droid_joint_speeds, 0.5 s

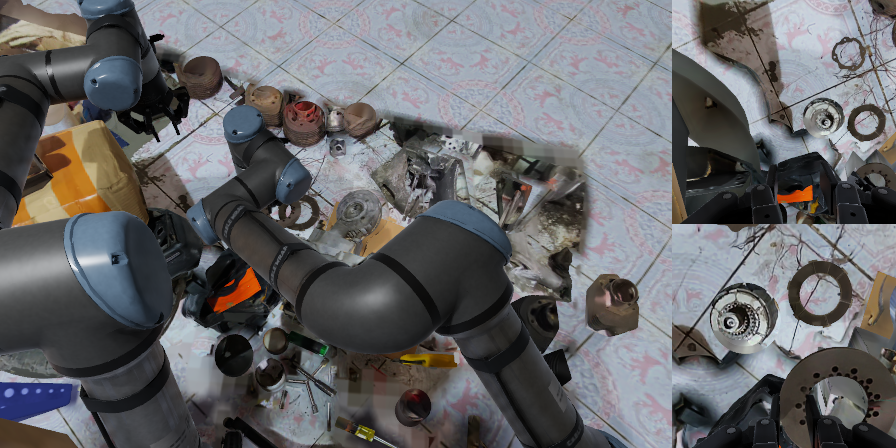R joints -44 -146 -63 -62 90 44, 650 179 214, 0 0 -100, 3 -100 0, 24. L joints -74 -119 -76 -76 90 -13, 692 358 427, -1 -1 -100, 48 -88 0, 38. Camera 74 -32 1254, 46 3 -89, 7 -100 0

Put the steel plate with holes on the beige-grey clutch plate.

[-0.13, -0.63, 0.74, -0.12, 0.01, 0.11, 1.00, 0.00, 0.00, 0.00, 0.00, 0.00, 0.00, 0.57]
